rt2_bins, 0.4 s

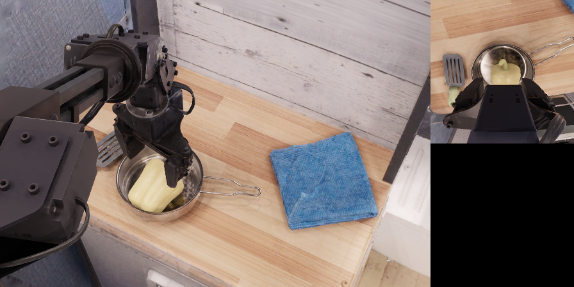R 251 80 64, 0 0 -100, -19 -98 0, 51. Camera -26 -140 586, 51 27 -82, 47 -88 0

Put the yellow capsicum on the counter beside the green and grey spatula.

0 128 129 123 128 128 128 0
